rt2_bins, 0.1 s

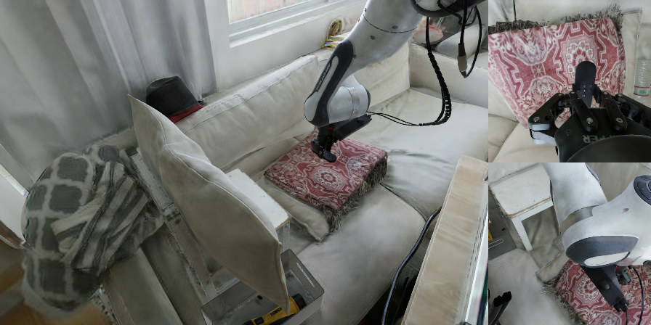R 531 -213 231, -3 -2 -100, 26 97 -2, 37. Camera 253 535 925, 49 -52 -69, -77 -64 -6

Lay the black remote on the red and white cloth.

0 128 119 123 127 129 127 254
